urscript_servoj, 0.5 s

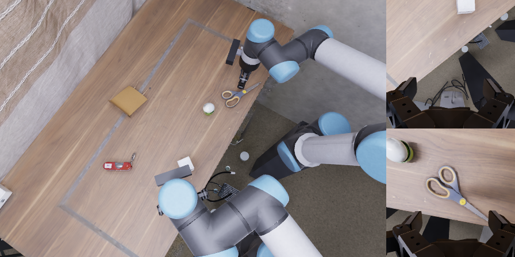R joints -208 -104 129 -115 -89 -38, 373 -290 170, 0 1 -100, 19 -98 -1, 85. L joints -204 -117 116 -89 -91 17, 325 245 307, -2 -1 -100, -65 -76 2, 85. Camera 288 256 1132, 15 -26 -95, -87 -50 0
servoj([-3.6240, -1.8199, 2.2576, -2.0057, -1.5618, -0.6719]) # right
rq_move(0) # right
servoj([-3.5624, -2.0350, 2.0281, -1.5467, -1.5856, 0.2892]) # left
rq_move(0) # left

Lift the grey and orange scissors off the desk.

servoj([-3.6611, -1.7171, 2.3801, -2.2302, -1.5644, -1.1974]) # right
